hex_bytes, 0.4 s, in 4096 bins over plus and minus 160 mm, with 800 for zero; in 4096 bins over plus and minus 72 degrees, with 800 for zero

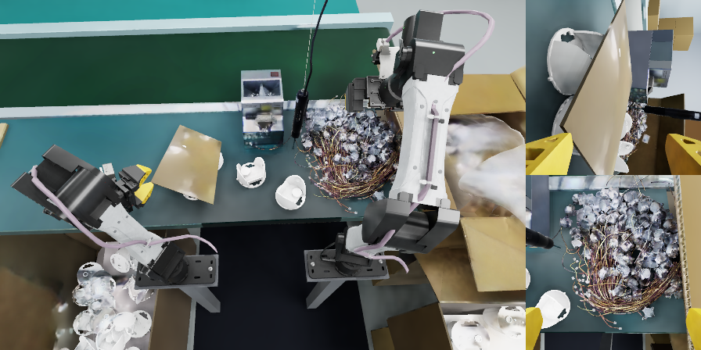R 248 544 489, -2 88 48, 100 1 3, 94. L -321 767 420, 60 27 76, 20 -96 18, 59. Camera 865, -1 87 49, 100 1 0

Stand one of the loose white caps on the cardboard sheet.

8008008008008008000006EDA4E7F6A8A7ED822367
